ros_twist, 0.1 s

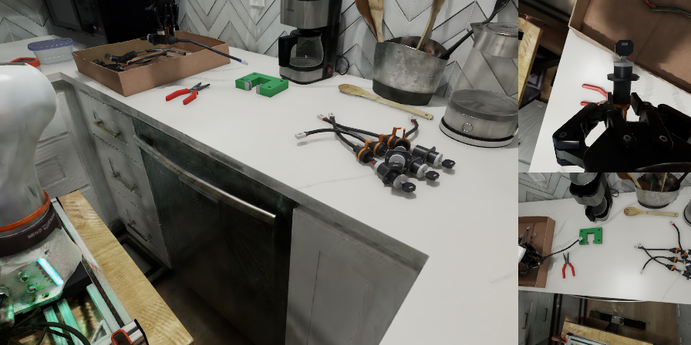R 517 346 153, -6 -4 -100, 87 49 -7, 31. Camera 37 -607 392, 54 61 -58, 75 -67 -2

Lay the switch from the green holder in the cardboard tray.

twist: {linear: {x: -0.032, y: 0.064, z: -0.004}, angular: {x: -0.07, y: 0.07, z: 0.71}}
gripper: {position: 0.000}
